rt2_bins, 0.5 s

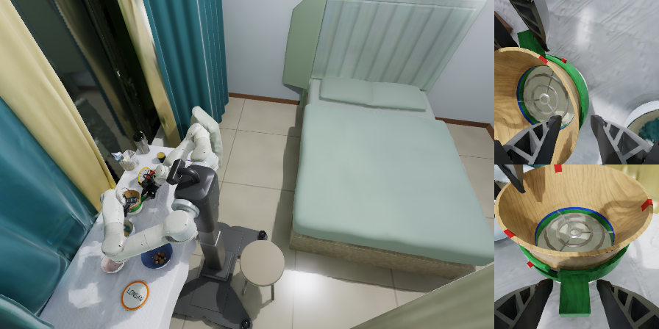R 430 -115 71, 61 43 -67, 58 -82 0, 45. L 469 -6 122, 13 -28 -95, -41 86 -31, 29. Camera -374 658 1519, 10 -62 -78, -99 -16 0

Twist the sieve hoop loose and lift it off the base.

0 128 128 128 128 128 128 115 128 127 123 128 128 128 162
